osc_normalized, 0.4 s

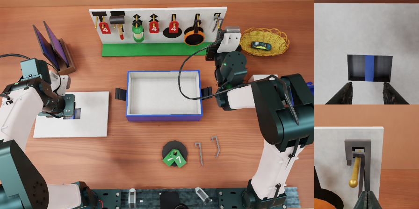R 525 -178 137, 100 1 -5, 1 -100 -1, 4. L 286 332 69, 14 4 -99, 2 -100 -4, 33. Camera 56 26 795, 32 1 -95, -1 -100 -1

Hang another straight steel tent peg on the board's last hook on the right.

[0.049, 0.007, -0.011, 0.005, -0.012, -0.010, 1.00, 0.000, 0.000, 0.000, 0.000, 0.000, 0.000, 0.33]
